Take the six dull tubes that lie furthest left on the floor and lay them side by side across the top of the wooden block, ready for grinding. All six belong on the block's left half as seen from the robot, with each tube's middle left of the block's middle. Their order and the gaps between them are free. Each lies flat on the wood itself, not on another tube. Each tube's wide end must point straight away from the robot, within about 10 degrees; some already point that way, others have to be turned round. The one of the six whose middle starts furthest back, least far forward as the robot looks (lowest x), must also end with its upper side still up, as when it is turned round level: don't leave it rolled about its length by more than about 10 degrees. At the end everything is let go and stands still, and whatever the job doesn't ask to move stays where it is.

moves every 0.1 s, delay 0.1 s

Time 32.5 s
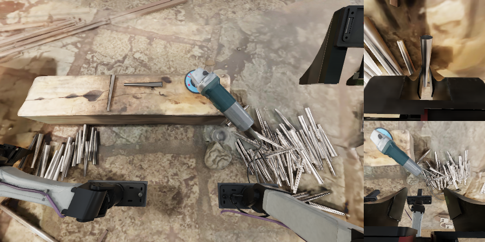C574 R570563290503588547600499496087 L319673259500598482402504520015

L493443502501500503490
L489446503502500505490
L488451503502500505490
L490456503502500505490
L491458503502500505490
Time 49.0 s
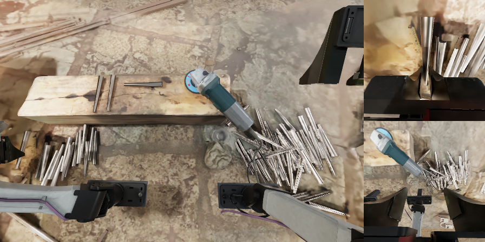C574 R570563290503588547600499496087 L327657259503594534600499495013

L500504500
L500504500
L500504500
L500504500
L500504500
L501504500
L501504500
L501504500
L503495500
L505487499
L512466500
L519445501
L529423506
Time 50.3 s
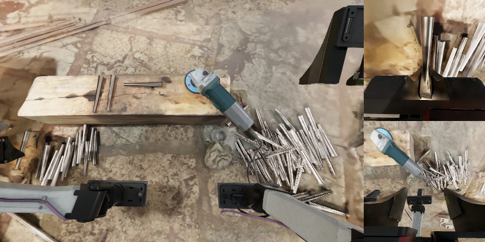C574 R570563290503588547600499496087 L329653259504594533600498495013

L537411511
L549417518500498500490
L559429523499497497490
L569445529498496495490
L571455533498496495490
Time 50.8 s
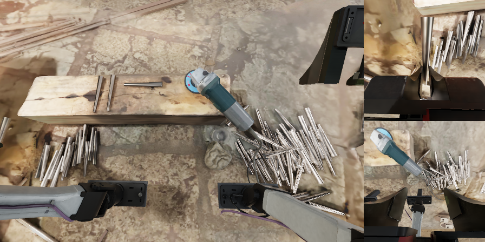C574 R570563290503588547600499496087 L343622269500594534600503492013

L573466537498495496490
L571472539499494497490
L569483542499493498490
L567490545499492498490
L562500547499491500490
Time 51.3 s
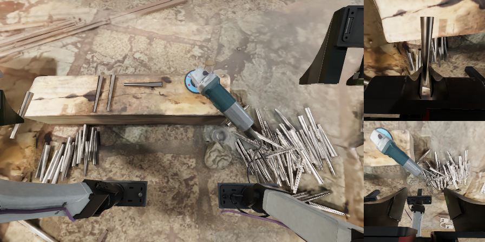C574 R570563290503588547600499496087 L373612288505595531599498490013

L557506550501491501490
L551516551502490503490
L547521554504490504490
L536532548505490504490
L527542543505491504490
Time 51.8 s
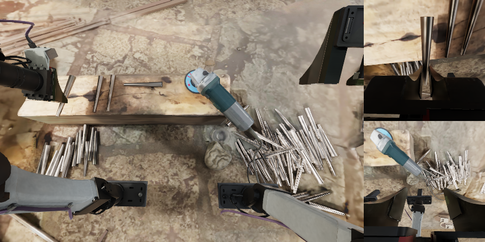C574 R570563290503588547600499496087 L400617307506596528599497490013

L510548528504491503490
L498547517503492503490
L490534511504493503490
L490523511505495503490
L490515510505496503490
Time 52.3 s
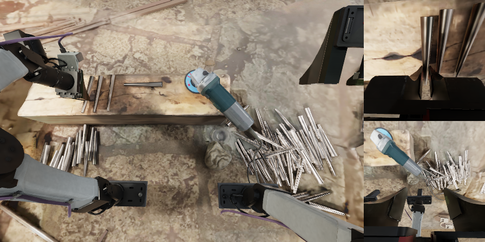C574 R570563290503588547600499496087 L405631312504596527600497495013

L492511507504497502490
L493510505503497502490
L494510503502497502490
L495510502502497501490
L494510502502497501490
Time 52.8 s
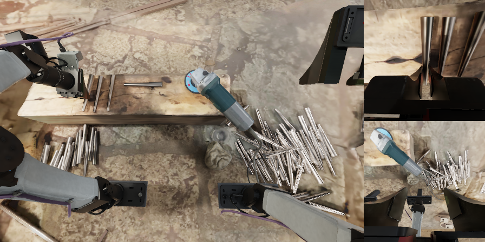C574 R570563290503588547600499496087 L404632313503595530600498496013

L495508502
L495505503
L495503502
L495503503
L496503503
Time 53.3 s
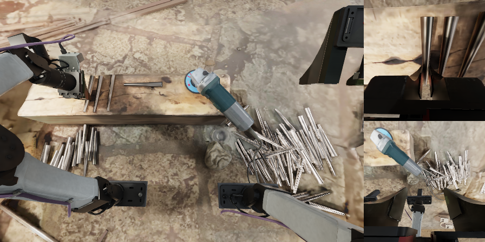C574 R570563290503588547600499496087 L404633313503595530600498497013

L496503502
L496503502
L496503502
L497503502
L497503502
L497503502
L497503502
L497503502
L497503502
L497503502
L498500501501501501518
L500498500501501501518
L500496500501501501516
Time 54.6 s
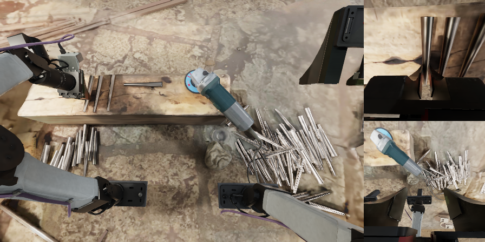C574 R570563290503588547600499496087 L403633314501595531600499499029

L504495498
L504493498
L504491498
L505484498
L505477498
L504459497499497500500
L502440498500493500500
L486435485499476500500
L472439468497461499500
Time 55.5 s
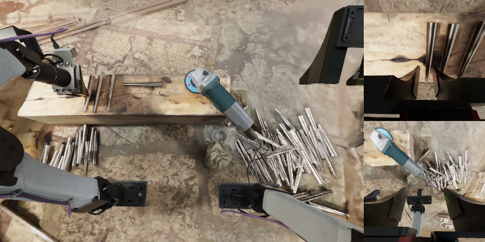C574 R570563290503588547600499496087 L401625316499594533600500505030

L461459452494449498500
L455476445493442496500
L459488448493440496500
L463492453494440496500
L465496459495440495500
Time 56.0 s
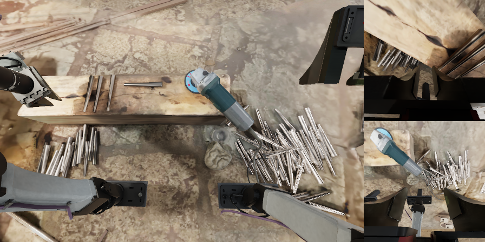C574 R570563290503588547600499496087 L381619300482596521573499568030

L465500462496440495500
L465507464496440494506
L468511464496440493506
L469513466496439492506
L469513468497439492500
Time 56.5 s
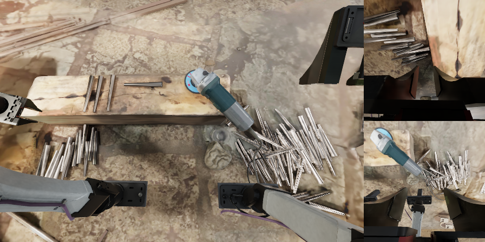C574 R570563290503588547600499496087 L364625287478598504506497600037

L470516470498439493500
L472518470499439493500
L473523472500439492500
L472526475500439492500
L473533479501439493500
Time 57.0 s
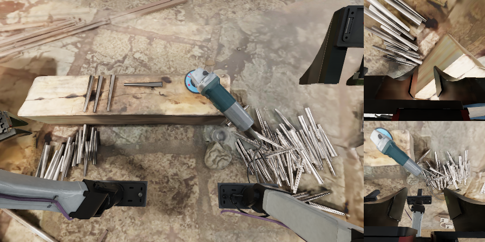C574 R570563290503588547600499496087 L347637277486599493434496575038

L475539483502439493500
L479544490503441494500
L478547497504444496500
L483540503504458498500
L488532507504471499500
